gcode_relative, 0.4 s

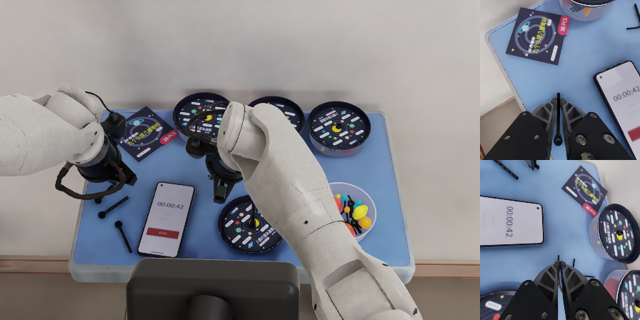R 562 47 26, 33 29 -90, 94 -16 29, 2. L 545 241 22, 26 -14 -95, -50 -87 -1, 4. Camera -142 -31 976, 62 3 -79, 5 -100 0

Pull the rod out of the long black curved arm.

T1 G91 G1 X0.3 Y0.8 Z-3.8 A0.0 B0.0 C0.0 S0.0
T2 G91 G1 X0.3 Y0.2 Z-3.9 A0.0 B0.0 C0.0 S0.0
